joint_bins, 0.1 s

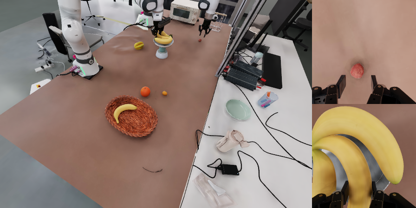R joints 48 17 6 -113 2 138 74, 366 0 177, 6 11 -99, -35 -93 -13, 43. L joints -5 39 0 -92 0 131 -81, 694 488 73, 0 0 -100, 98 -22 0, 50. Camera 837 -1081 768, -21 54 -81, 90 44 6

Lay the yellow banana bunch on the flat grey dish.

128 128 128 128 128 128 128 72 128 128 128 128 128 128 128 143
